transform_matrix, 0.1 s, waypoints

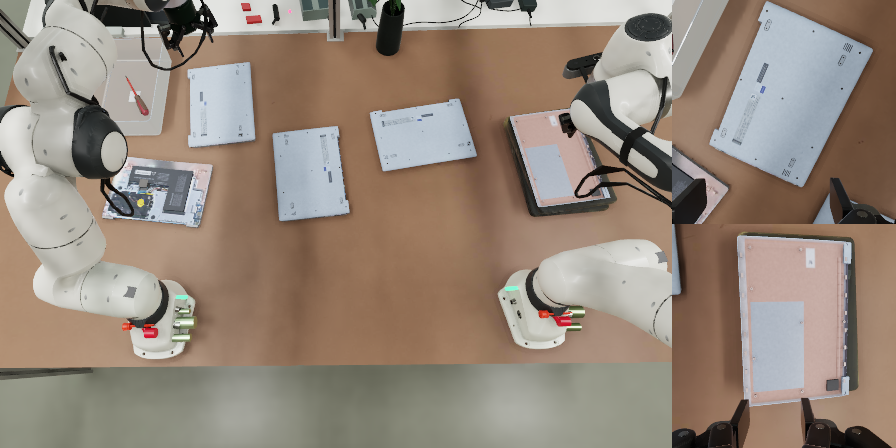R 363 -597 329, 3 -23 -97, 10 -97 23, 42. L 677 396 305, -4 0 -100, 51 -86 -2, 89. Camera -151 20 1221, 31 0 -95, -3 -100 -1
right matrix: 0.994 0.100 0.035 0.363 0.105 -0.967 -0.231 -0.597 0.011 0.233 -0.972 0.329; gripper: 0.042
left matrix: 0.858 0.512 -0.037 0.677 0.513 -0.859 0.001 0.396 -0.031 -0.019 -0.999 0.305; gripper: 0.089

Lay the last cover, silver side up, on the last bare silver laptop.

right matrix: 0.995 0.097 0.023 0.381 0.100 -0.967 -0.233 -0.590 0.000 0.234 -0.972 0.286
left matrix: 0.856 0.515 -0.036 0.676 0.515 -0.857 -0.002 0.396 -0.032 -0.017 -0.999 0.305; gripper: 0.088
